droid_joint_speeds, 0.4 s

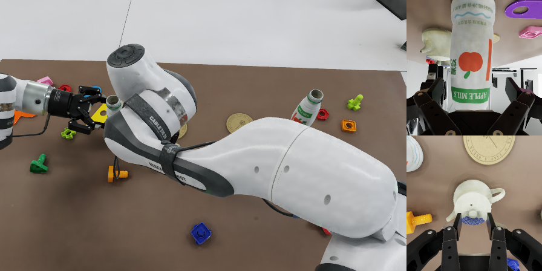R joints 36 45 15 -65 -12 107 48, 514 141 97, -1 -2 -100, 7 -100 2, 42. L joints 11 23 -6 -111 -66 103 -50, 604 287 125, 6 -91 -41, 100 7 -2, 87. Camera 167 0 762, 51 2 -86, 4 -100 0

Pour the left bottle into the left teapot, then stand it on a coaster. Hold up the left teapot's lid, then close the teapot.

[0.00, 0.00, 0.00, 0.00, 0.00, 0.00, 0.00, 0.53, -0.03, 0.02, -0.02, -0.01, -0.03, 0.05, 0.01, 0.00]
